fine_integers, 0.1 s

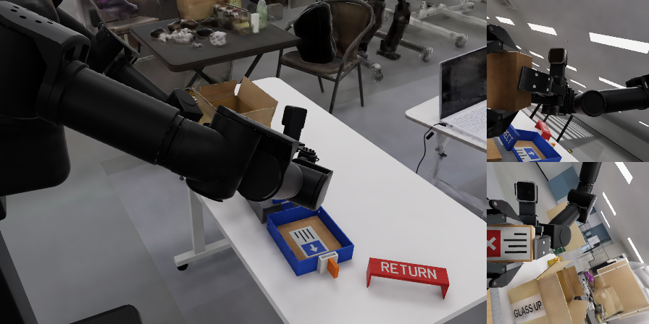R 428 3 180, -25 96 -11, 89 18 -41, 46. L 434 -1 177, 49 -83 25, -32 -44 -84, 67. Camera 39 -869 761, 34 75 -56, 91 -42 0
42794,286,18035,-13186,-11100,-6713,4580,43401,-110,17716,-9726,16602,-24732,6700

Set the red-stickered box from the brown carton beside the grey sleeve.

42742,341,18002,-13197,-11093,-6658,2832,43385,-121,17761,-9730,16596,-24731,8788
